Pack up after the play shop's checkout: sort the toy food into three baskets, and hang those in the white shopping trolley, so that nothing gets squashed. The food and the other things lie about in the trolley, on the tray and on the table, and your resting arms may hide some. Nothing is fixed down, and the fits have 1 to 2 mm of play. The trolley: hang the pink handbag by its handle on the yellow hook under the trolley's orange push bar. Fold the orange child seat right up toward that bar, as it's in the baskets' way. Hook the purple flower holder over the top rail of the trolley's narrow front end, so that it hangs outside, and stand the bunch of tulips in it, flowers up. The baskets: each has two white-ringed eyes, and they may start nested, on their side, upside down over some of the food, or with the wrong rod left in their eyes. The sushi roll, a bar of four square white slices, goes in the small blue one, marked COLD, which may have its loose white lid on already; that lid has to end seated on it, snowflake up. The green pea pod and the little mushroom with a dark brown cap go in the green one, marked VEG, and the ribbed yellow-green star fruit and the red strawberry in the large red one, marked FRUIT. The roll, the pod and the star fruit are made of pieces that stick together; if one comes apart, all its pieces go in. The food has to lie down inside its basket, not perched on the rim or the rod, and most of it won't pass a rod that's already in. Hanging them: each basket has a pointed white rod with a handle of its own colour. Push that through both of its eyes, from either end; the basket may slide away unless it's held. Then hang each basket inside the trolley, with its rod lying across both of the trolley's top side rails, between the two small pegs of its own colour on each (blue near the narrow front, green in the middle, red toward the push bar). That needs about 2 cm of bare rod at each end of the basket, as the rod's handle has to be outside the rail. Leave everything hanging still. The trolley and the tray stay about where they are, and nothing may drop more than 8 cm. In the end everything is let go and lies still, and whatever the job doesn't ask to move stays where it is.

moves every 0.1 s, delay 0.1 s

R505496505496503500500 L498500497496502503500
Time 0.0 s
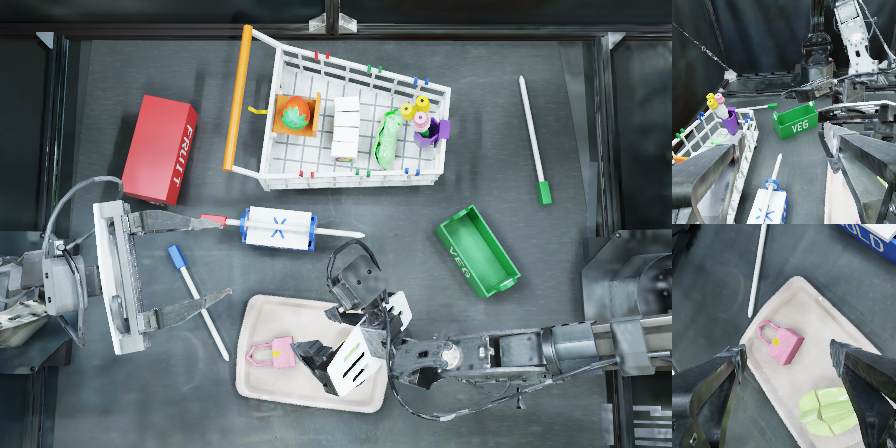C582 R496686239428568513562554557062 L477642260598508518517506402062

R509492511493506499500 L497499493492504505500
R513485518489511499500 L493500490488506508500
R516481522486514499500 L490499488486506510500
R518479522484516499500 L485501487486506512495
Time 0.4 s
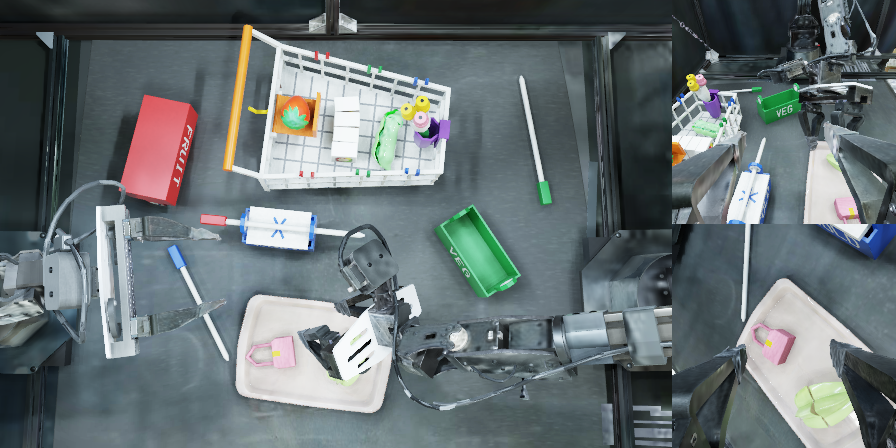C582 R499684244431572513568557546062 L474645257597519511511498401062

R518479523483517499500 L482500485485506513495
R518479522483517499494 L478501486485505514500
R518481522484516499494 L475501487486504515500
R516478522484516500495 L472501489487502516500
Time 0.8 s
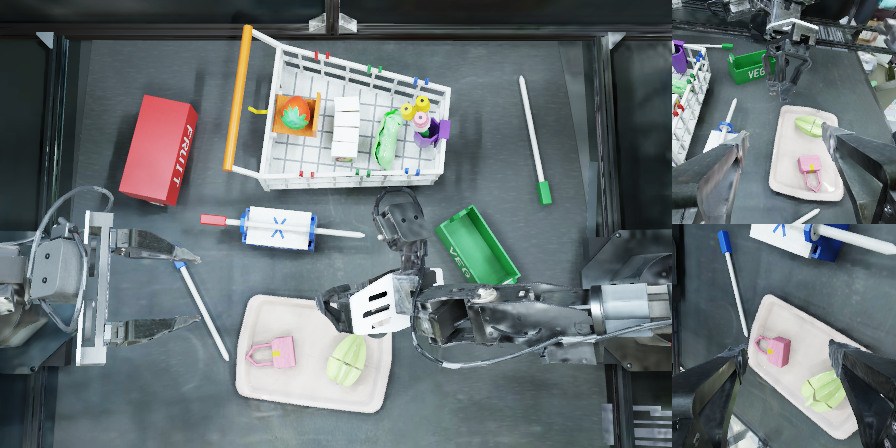C582 R506678252436576513577561519059 L467649251592539499506482402057

R513475522485516500500 L469501490488501516500
R514476522485517500500 L472503490489499517494
R514477522486517500500 L475506490490498518494
R514477523487516500500 L478508491492496519495
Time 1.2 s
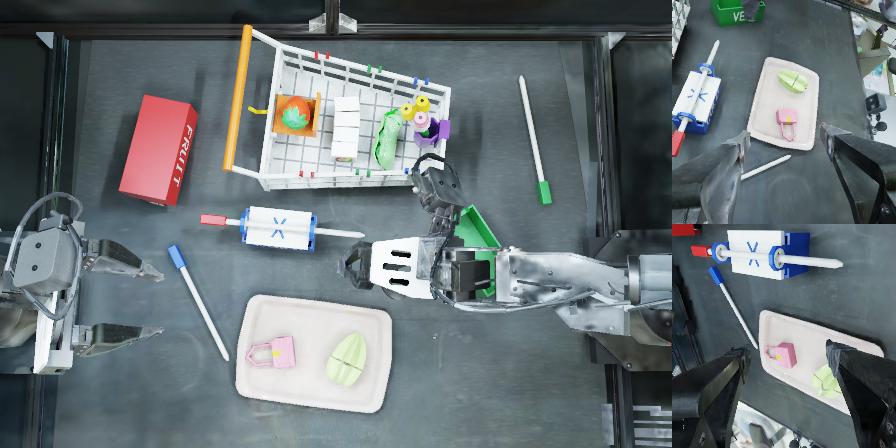C582 R512673260441580511580560491056 L456653248581558491513468406053

R513477524487517500500 L478510492493495519500
R513477525487517500495 L479512494495493519500
R513477524487518500495 L479515496497491519500
R514478525487518500500 L481516499499490519500
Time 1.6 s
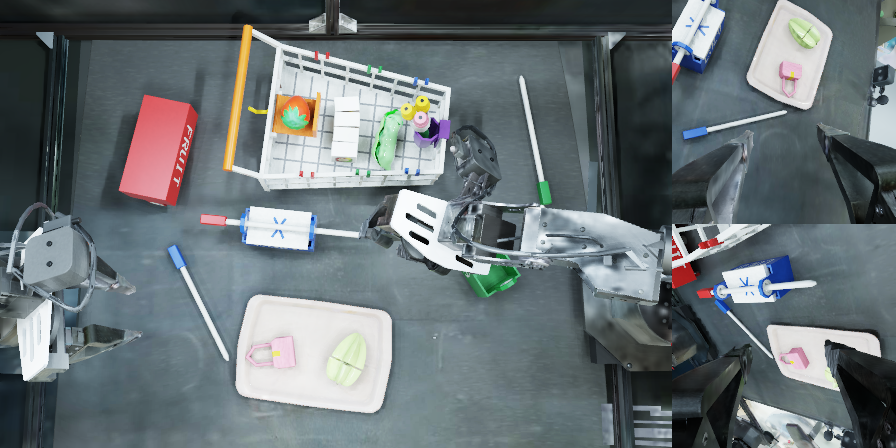C582 R519668269446584510577553464053 L447660245565576491530465411050

R514479525487518499500 L482518501501489518500
R514480526488518499500 L483520505503487517494
R514480526489519499500 L484520507504487516494
R513481526489519500500 L486522511506486515495
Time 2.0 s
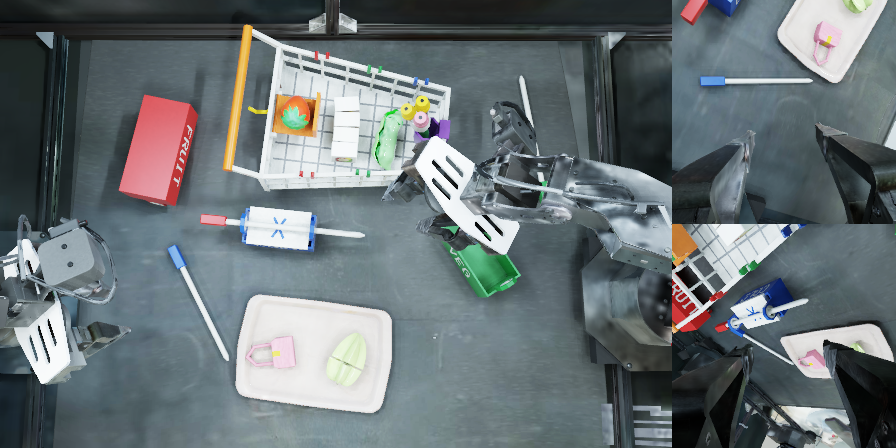C582 R525664277451587509569544442052 L440667245548588499548472417047

R513482527490519499500 L487525514508484514500
R514487528490519498500 L488527516510484513500
R513492528489518497500 L489528518512484512500
R513495529489519497500 L490527520514483509500
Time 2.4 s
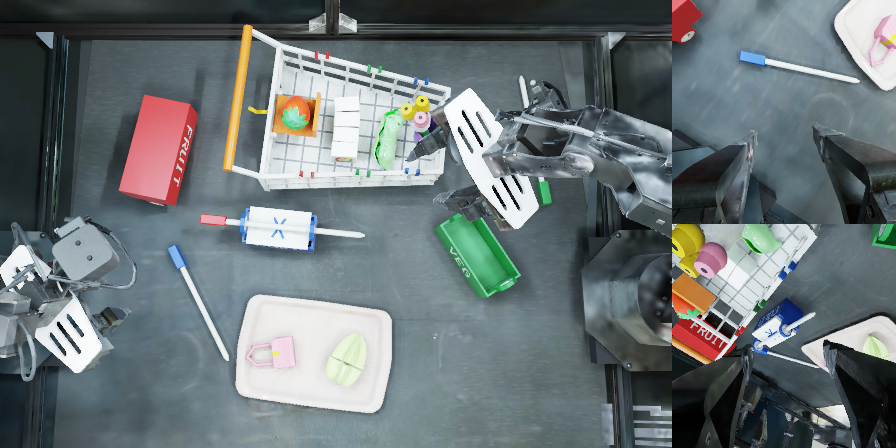C582 R532661287457590508551531420052 L435677250529594516570491429043

R513495530490520497500 L491527522515483507500
R512497530491520497500 L493526524516484505500
R511500531491520497500 L495525525517485503500
R509506530492520497500 L497523525518486500500
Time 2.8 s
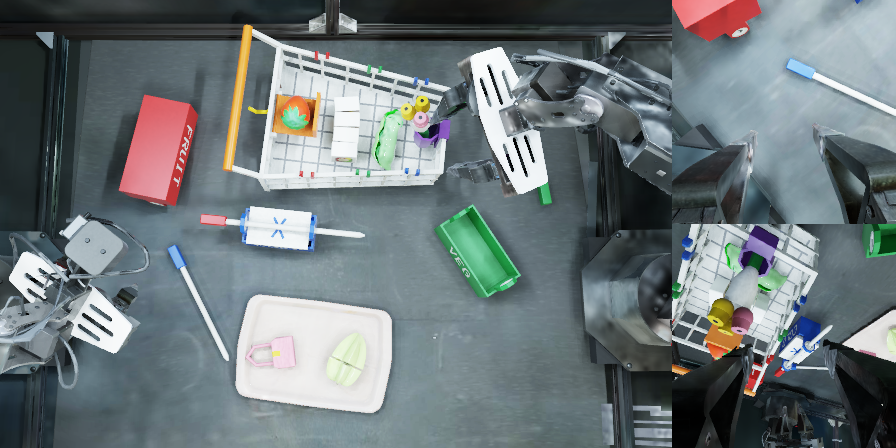C582 R538661297464593506530517406052 L432686258515592537584508446043

R507512529492520497500 L499522525519487497500
R503521522492519497500 L500520525519488494500
R500527516492519497500 L501518525518490493500
R498518509496513498500 L500511517512495495500
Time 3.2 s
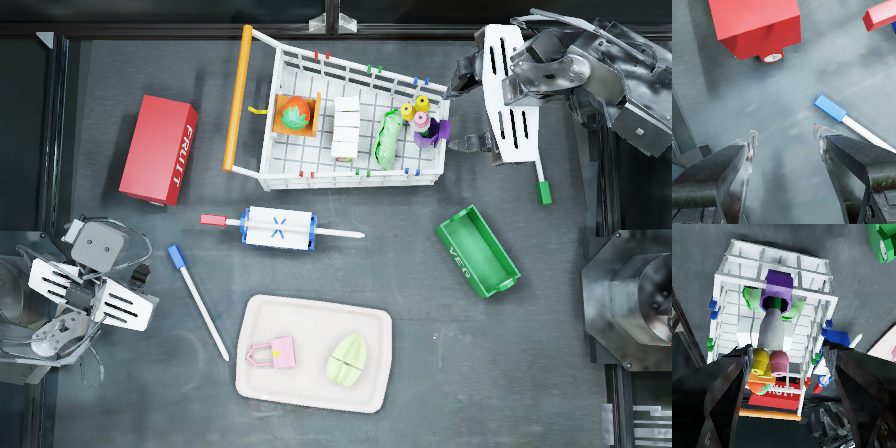C582 R541667306470595504506506400052 L432694266511581558593513465043

R496517504496511498500 L500511518512495494500
R495517502496511498500 L501512519513494492500
R494514500497508498500 L501510516512496494500
R493513499499504499500 L501507514510498493500
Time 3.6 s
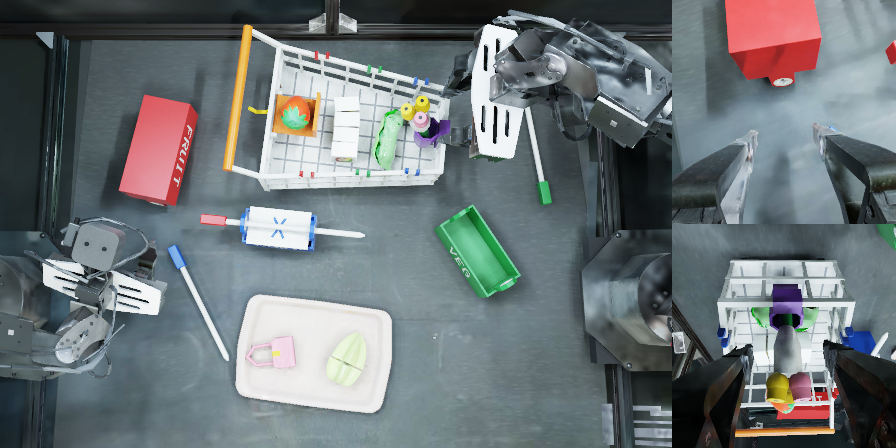C582 R540673308473596504490501401052 L433699272512571570596508475043

R493512498 L501506513509498493500
R493512498 L500506513509498493500
R495508498 L500503509506498496500
R496505497 L499502508504500499500
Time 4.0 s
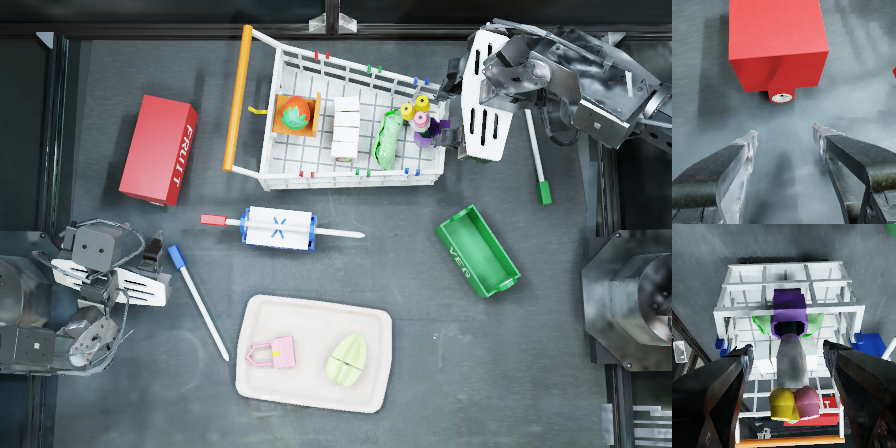C582 R539676309473596504487501401052 L435701275516563576598502478043

R497502497 L499502508
R498502497 L499503509502499499500
R498502497 L498503510
R497501497 L498504510
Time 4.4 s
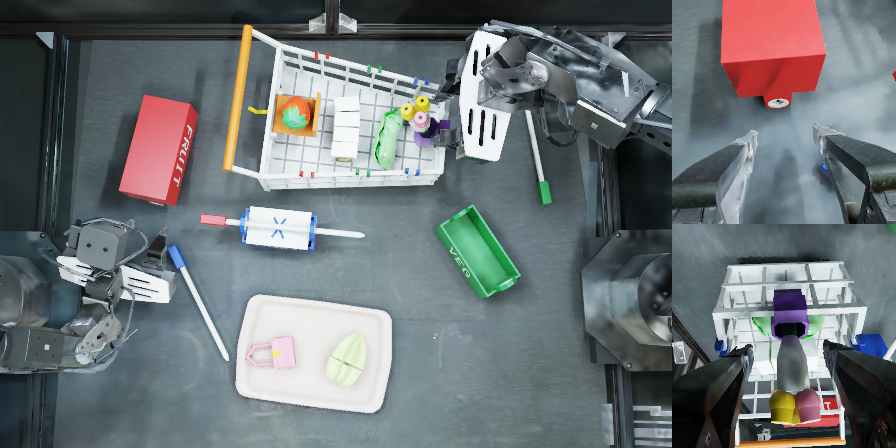C582 R539677309473596504487501401052 L436703277517561577597501478043

R498501497 L497502508
R499501498 L496500506
L496499505
L495499504
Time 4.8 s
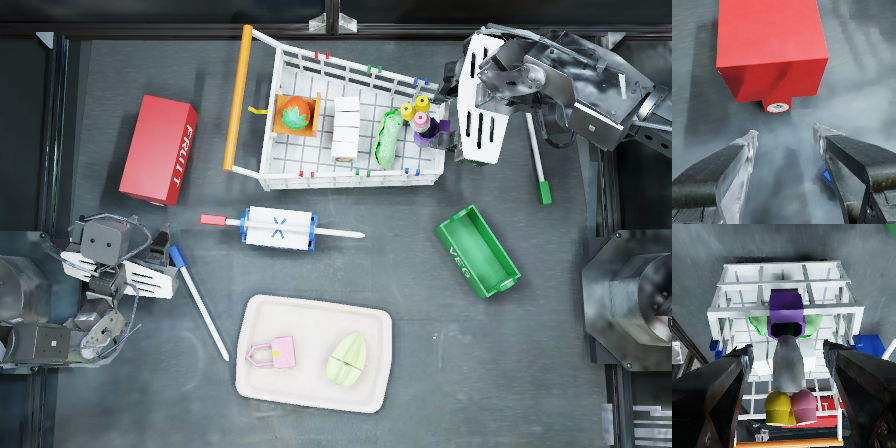C582 R538677308474596504487501401052 L436704278517561577597501478043

L495499504
L496498503
L498498502
hold
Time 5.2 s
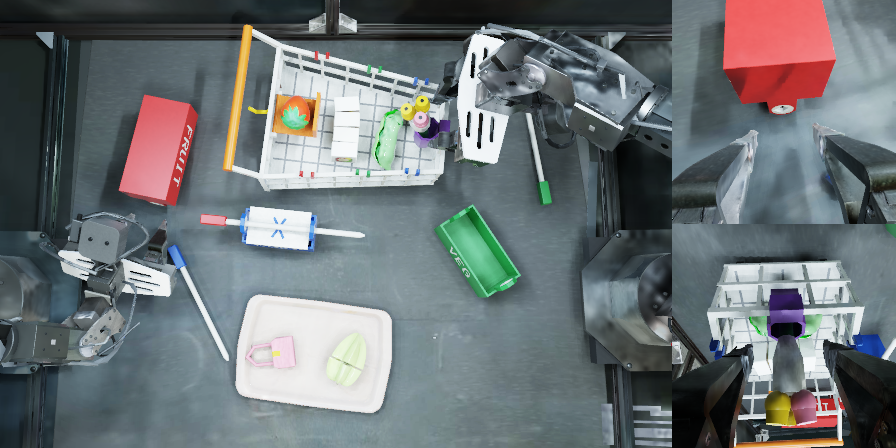C582 R538677308474596504487501401052 L435704279517560578598501478043

hold
hold
hold
hold
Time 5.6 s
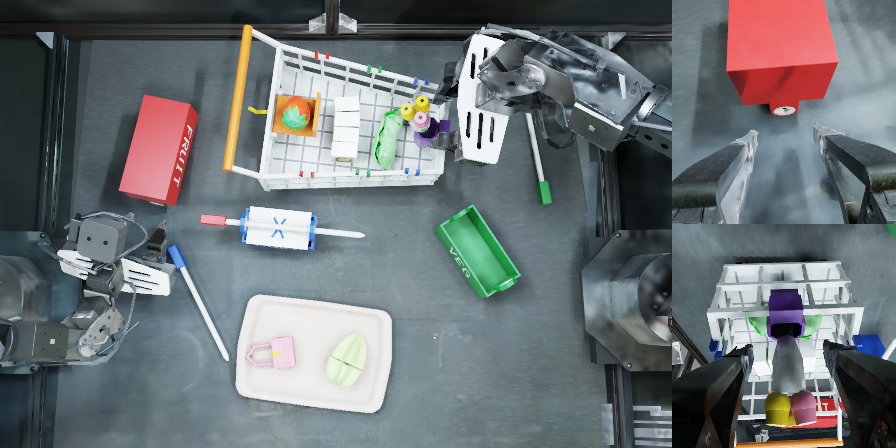C582 R538677308474596504487500401052 L435703279516560578598501479043

hold
R498510501
R497522503500500499500
R496525502
R495521501
R496515501
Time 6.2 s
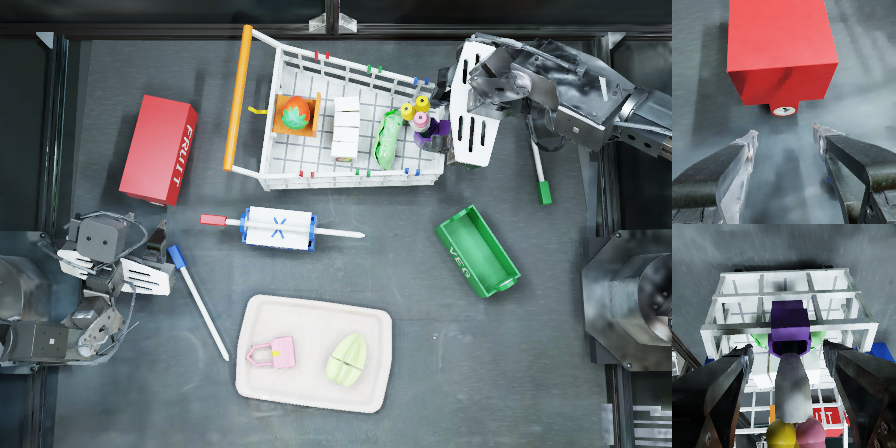C582 R537683308474597504487500401052 L435703279516560578598501479043

R497510501
R499507500
R499504500
R500503500500500500467
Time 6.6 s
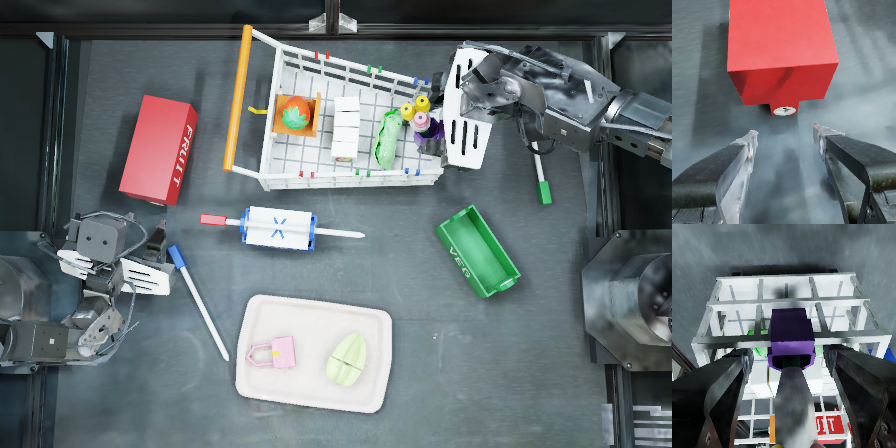C582 R536687309475597504487501401052 L435703279516560578598501479043

R501502500500500500467
R501501500500500500481
R500501501500500500486
R500501501500500500486
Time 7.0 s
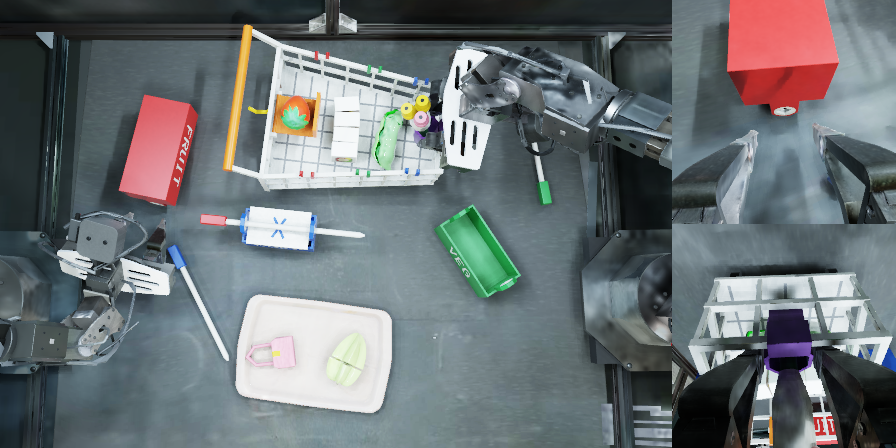C582 R536687308474597504487500401033 L435703279516560578598501479043

R500501501500500500486
R499486502501500501490
R498471503502500502490
R498460505502500502490
R500455506503501502490
R500458505502501502490
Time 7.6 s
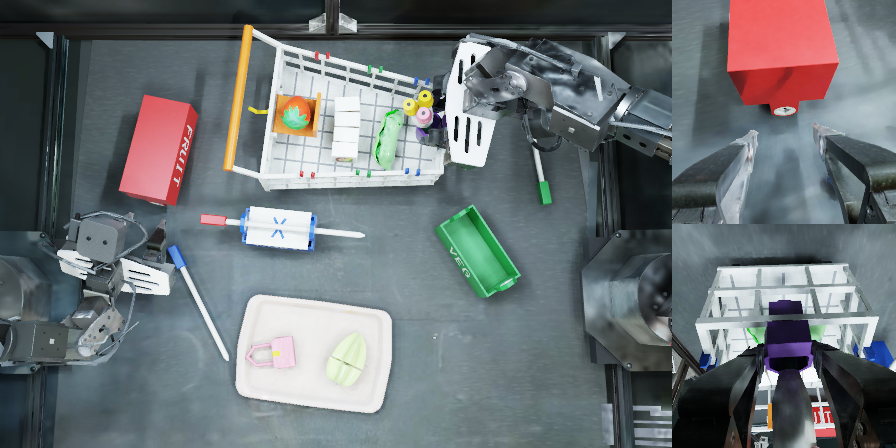C582 R536681308475597503488500401033 L435703279516560578598501479043

R500461503501501501490
R500469502
R500475502501500500490
R499481502
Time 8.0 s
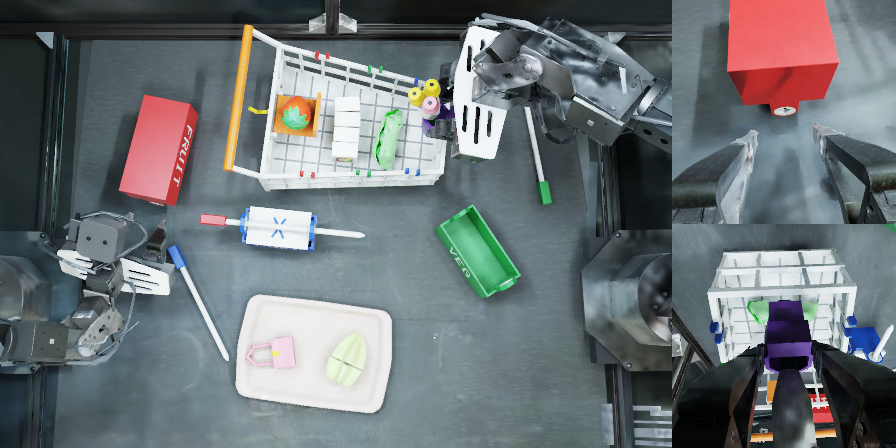C582 R537672308475597503488500401033 L435703279516560578598501479043

R499486503
R498488503
R498488503
R498488504502501502490
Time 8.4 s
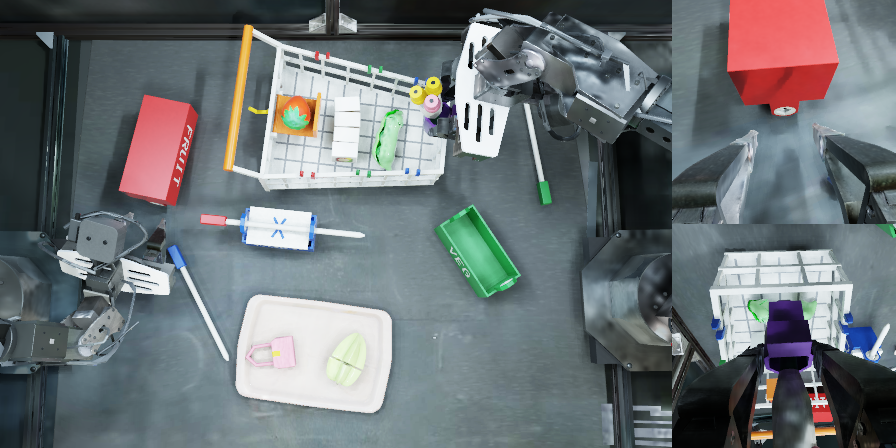C582 R537671308476597502488499401033 L435703279516560578598501479043

R498488504502501502490
R498492503
R499495502
R500497501
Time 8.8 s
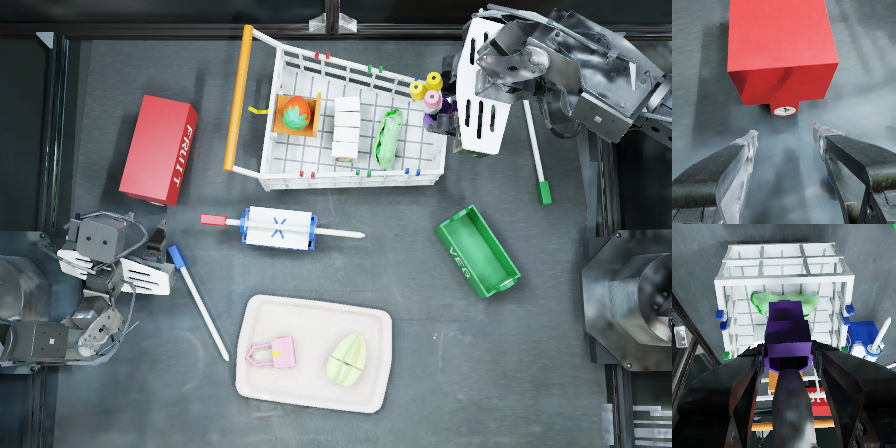C582 R536669308475597504487501401033 L435703279516560578598501479043

hold
hold
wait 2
R501504501499496500490
R502506501498491500490
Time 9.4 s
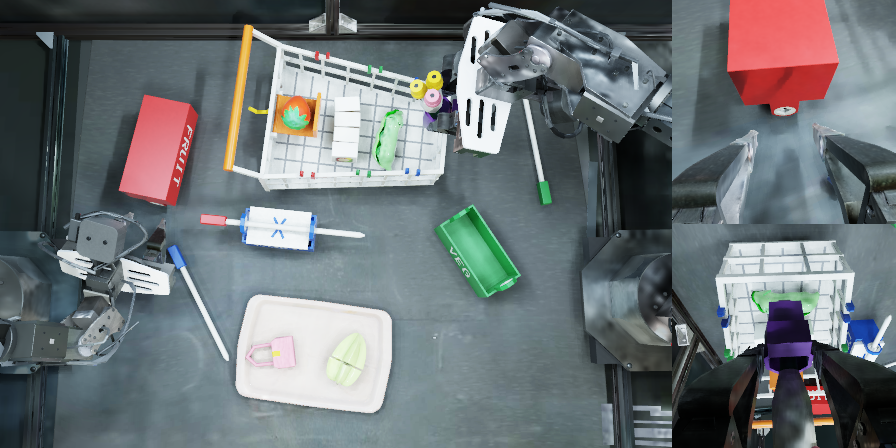C582 R536668308475597504488501401033 L435703279516560578598501479043

R504505501498485499490
R504505501498481499490
R504504500498479499490
R504503500499478500490
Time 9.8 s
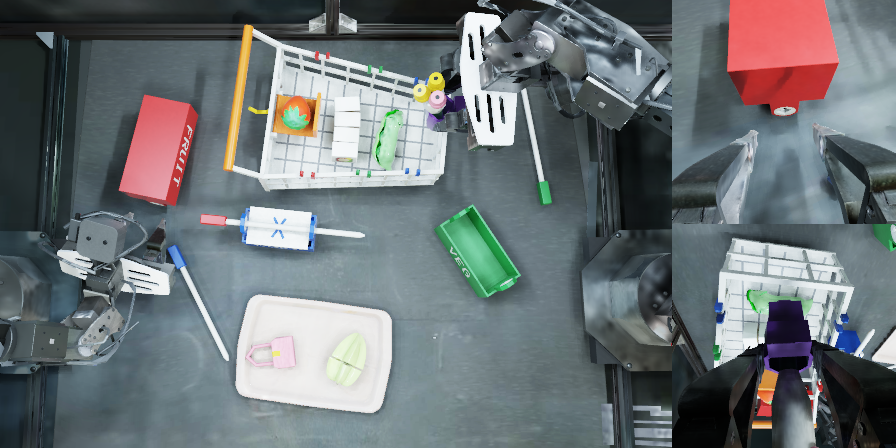C582 R537668308475597498507500400033 L435703279516560578598501479043

R504503499499478500490
R504503499498478500490
R504503499498478500490
R504503500498478500490
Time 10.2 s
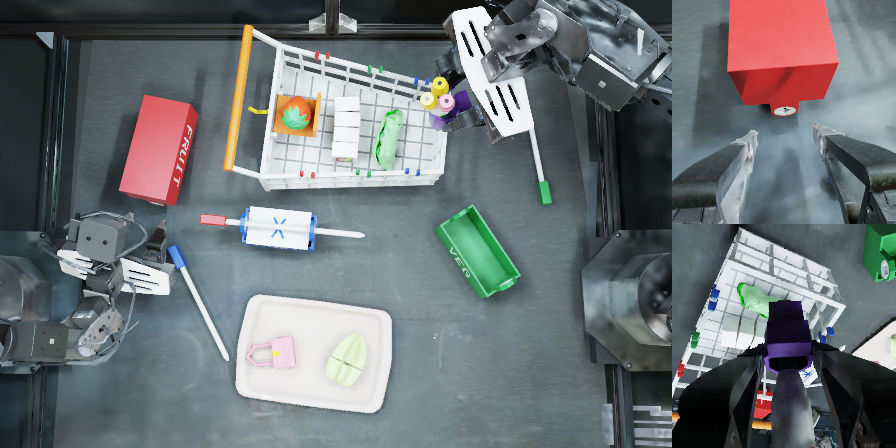C582 R539668308475597491535500406033 L435703279516560578598501479043

R504503500498477499490
R504502500499477499490
R504502499499477500490
R504502499499478500490
